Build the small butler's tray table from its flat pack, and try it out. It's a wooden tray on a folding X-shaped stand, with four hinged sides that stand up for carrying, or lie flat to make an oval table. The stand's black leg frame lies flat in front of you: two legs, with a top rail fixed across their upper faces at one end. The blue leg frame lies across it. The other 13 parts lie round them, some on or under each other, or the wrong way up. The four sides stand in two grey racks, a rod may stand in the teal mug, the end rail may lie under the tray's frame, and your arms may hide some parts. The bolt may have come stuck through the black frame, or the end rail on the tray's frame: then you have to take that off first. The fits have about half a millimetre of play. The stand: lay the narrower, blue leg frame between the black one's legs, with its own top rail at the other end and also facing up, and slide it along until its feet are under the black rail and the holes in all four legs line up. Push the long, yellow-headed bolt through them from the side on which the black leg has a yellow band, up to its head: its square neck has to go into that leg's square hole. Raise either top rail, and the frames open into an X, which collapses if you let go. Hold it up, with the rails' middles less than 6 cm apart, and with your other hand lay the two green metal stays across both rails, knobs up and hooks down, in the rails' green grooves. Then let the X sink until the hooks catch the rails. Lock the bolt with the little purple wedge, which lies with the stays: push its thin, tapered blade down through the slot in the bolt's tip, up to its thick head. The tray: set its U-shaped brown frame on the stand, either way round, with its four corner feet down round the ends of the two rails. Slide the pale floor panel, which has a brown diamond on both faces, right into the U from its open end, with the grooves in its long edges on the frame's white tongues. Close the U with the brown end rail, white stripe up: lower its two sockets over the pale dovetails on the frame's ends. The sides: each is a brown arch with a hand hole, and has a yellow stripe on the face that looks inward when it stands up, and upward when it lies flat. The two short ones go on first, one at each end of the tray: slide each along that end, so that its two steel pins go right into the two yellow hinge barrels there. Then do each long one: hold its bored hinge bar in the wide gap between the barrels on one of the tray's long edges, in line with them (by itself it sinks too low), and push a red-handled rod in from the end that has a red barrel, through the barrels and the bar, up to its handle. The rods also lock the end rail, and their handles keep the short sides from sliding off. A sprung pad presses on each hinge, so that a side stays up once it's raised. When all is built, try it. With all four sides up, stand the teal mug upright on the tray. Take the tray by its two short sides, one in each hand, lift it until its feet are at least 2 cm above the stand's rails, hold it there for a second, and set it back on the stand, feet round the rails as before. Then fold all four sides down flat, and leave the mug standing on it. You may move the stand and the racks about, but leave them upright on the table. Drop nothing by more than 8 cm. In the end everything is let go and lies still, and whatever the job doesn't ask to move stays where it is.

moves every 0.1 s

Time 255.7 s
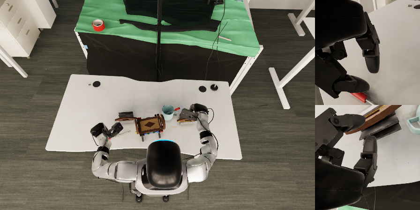C560 R563756378474596492489505599023e574722314 L430773351508600503547499412018e443723293

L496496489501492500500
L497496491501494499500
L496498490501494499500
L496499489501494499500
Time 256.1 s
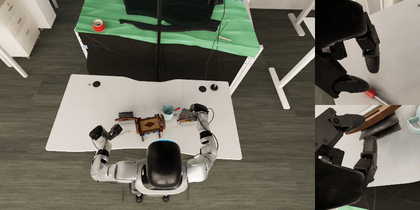C560 R563756378474596493489505599023e574722314 L429772347508600504552500415018e443723289

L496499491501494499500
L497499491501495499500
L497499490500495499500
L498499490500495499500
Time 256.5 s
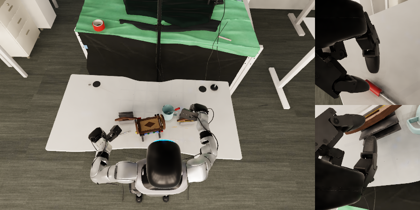C560 R563756378474596492489505599023e574722314 L429772345508600505556500417018e443723287

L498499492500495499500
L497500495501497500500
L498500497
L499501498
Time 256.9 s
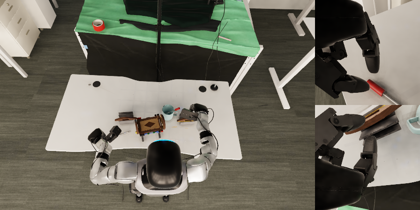C560 R563756378474596493489505599023e574722314 L428772343507600506558501419018e443723286

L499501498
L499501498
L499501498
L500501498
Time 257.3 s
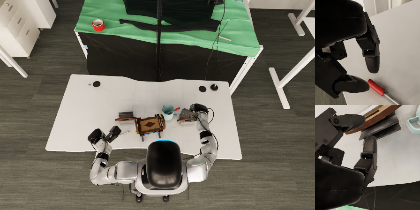C560 R563756378474596493489505599023e574722314 L428772343508600506559501419018e443723285

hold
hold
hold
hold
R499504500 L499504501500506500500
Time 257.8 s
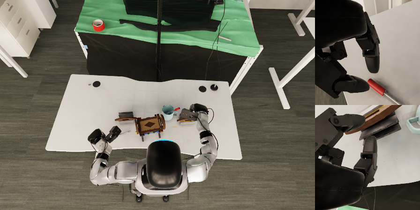C560 R563756378474596493489505599023e574722314 L428772343508599506558500419018e443723285

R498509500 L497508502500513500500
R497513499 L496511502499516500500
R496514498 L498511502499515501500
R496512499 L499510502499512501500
